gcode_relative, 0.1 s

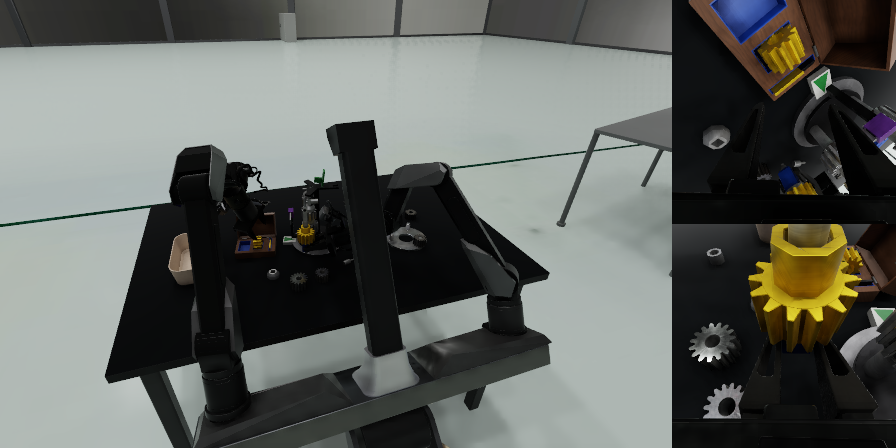R 323 80 77, 26 92 -30, 96 -26 2, 22. L 417 209 100, 33 -29 -90, 66 -60 44, 51. Camera -512 246 680, 81 -25 -53, -29 -96 0

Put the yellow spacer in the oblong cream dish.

T1 G91 G1 X0.0 Y0.0 Z0.0 A0.0 B0.0 C0.0 S0.0
T2 G91 G1 X-4.3 Y-1.1 Z1.6 A0.4 B-2.3 C-2.5 S50.8
